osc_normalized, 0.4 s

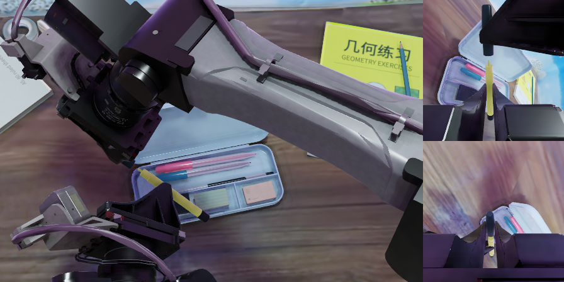R 250 85 114, 5 45 -89, 88 -44 -17, 13. L 206 32 81, 97 0 -25, 21 -58 79, 8. Camera 1 11 699, 41 -7 -91, -4 -100 6

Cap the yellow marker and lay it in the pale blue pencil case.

[-0.017, -0.053, -0.021, 0.000, 0.000, 0.000, 1.00, 0.026, 0.045, 0.021, 0.000, 0.000, 0.000, 1.00]
